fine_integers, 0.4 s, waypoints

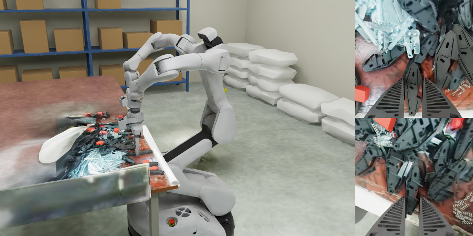R 195 -409 17, 0 0 -100, 38 -92 0, 32. L 277 23 17, 0 0 -100, -9 -100 0, 45. Base. Camera 636 1672 828, -32 -88 -34, -94 34 0
19497,-40874,1671,-30790,-6128,10,3211,27698,2252,1699,-31334,1439,-32,4455,0,0,0

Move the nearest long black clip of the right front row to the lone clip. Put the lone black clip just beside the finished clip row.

19489,-40912,1648,-30787,-6103,-14,2544,27676,2251,1710,-31334,1441,-30,3836,-18,6,0
